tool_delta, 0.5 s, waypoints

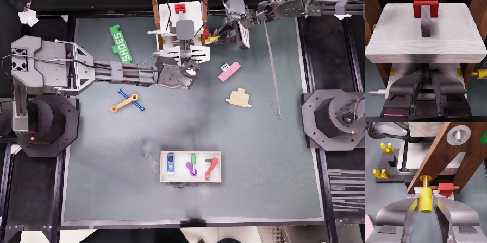R 110 730 441, -79 61 -7, -8 1 100, 16. L -1 709 418, -7 56 82, 100 1 9, 10. Camera 802, 0 98 21, 100 0 0

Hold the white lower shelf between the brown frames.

R504500503500500499484 L500500500500500500513
